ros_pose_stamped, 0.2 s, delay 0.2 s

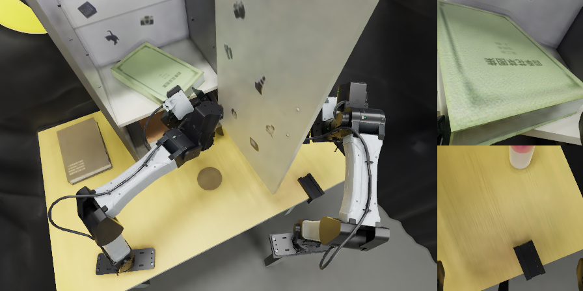R 272 -356 303, 45 0 -89, -3 -100 -2, 98. L 391 56 373, 94 31 -17, 35 -87 35, 97. Camera -122 -19 971, 50 -3 -87, -10 -100 -2
right_pose: {position: {x: 0.2718, y: -0.3559, z: 0.3026}, orientation: {x: -0.972, y: 0.015, z: -0.233, w: 0.006}}
right_gripper: {position: 0.0981}
left_pose: {position: {x: 0.3906, y: 0.0558, z: 0.3727}, orientation: {x: 0.721, y: 0.257, z: 0.644, w: 0.015}}
left_gripper: {position: 0.0965}

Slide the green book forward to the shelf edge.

right_pose: {position: {x: 0.2718, y: -0.3558, z: 0.3027}, orientation: {x: -0.972, y: 0.015, z: -0.233, w: 0.006}}
right_gripper: {position: 0.0982}
left_pose: {position: {x: 0.3897, y: 0.0467, z: 0.3731}, orientation: {x: 0.722, y: 0.257, z: 0.641, w: 0.039}}
left_gripper: {position: 0.0959}
